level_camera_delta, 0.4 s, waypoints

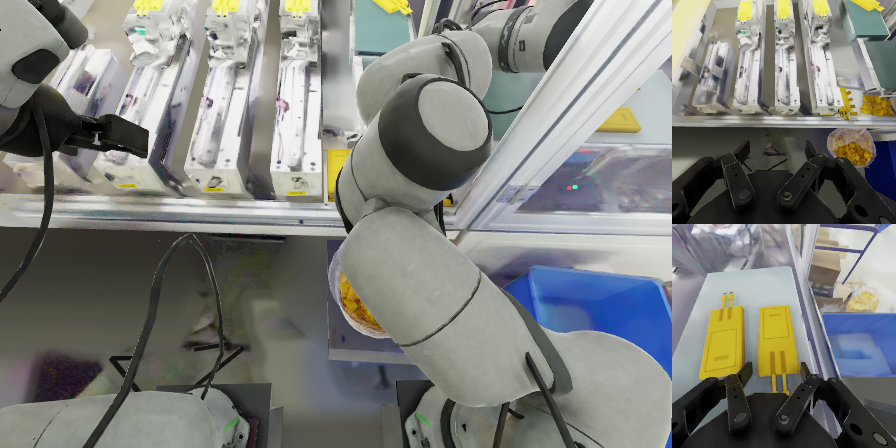R 554 499 558, 58 81 -7, -11 0 -99, 79. L -296 338 295, -2 89 46, 100 3 -1, 88. Camera 719, 2 88 48, 100 -2 0

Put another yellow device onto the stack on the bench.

R508506498500498498493
